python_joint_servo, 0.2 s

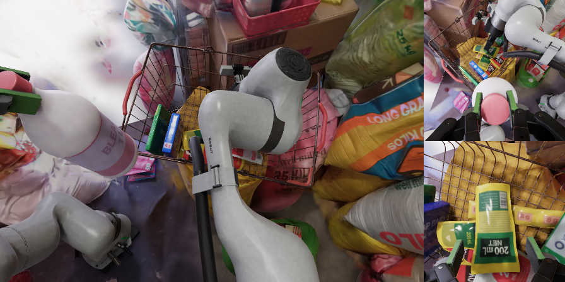R joints 23 4 11 -86 17 101 -13, 484 95 509, -1 35 -94, 73 -64 -24, 87. L joints 7 -28 -7 -46 -19 57 2, 187 186 909, 59 -21 -78, -29 -96 4, 37. Camera 184 -80 1122, 34 25 -91, 59 -81 0
right.servo_j([0.396, 0.065, 0.186, -1.505, 0.295, 1.762, -0.232])
right.gripper.move(0.087)
left.servo_j([0.119, -0.495, -0.120, -0.806, -0.325, 0.992, 0.036])
left.gripper.move(0.037)

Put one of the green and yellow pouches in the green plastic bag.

right.servo_j([0.400, 0.057, 0.189, -1.540, 0.298, 1.807, -0.233])
right.gripper.move(0.088)
left.servo_j([0.113, -0.560, -0.090, -0.895, -0.323, 1.007, 0.065])
left.gripper.move(0.000)
